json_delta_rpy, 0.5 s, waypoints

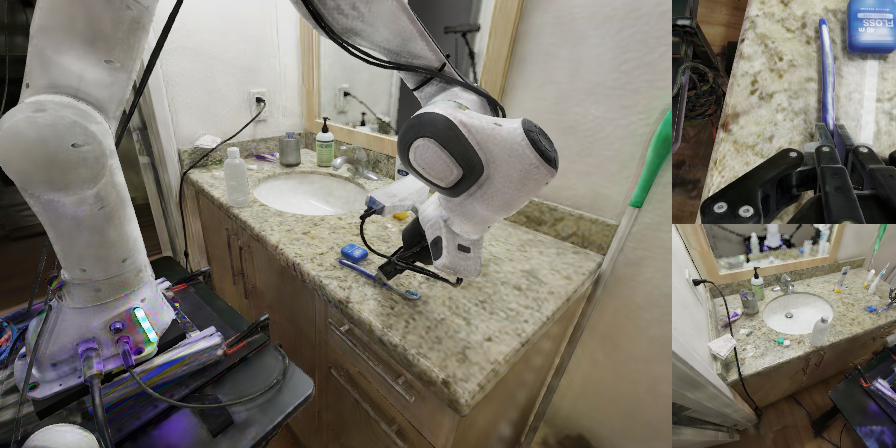R 355 -287 20, 1 57 -82, 100 0 1, 9. Camera -77 -568 386, 65 61 -45, 68 -73 1

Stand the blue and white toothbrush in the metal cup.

{"arm": {"position": {"x": 3.6, "y": 8.3, "z": 56.1}, "rotation": {"roll": -9.2, "pitch": -5.2, "yaw": 6.6}, "grip": 0.00}}
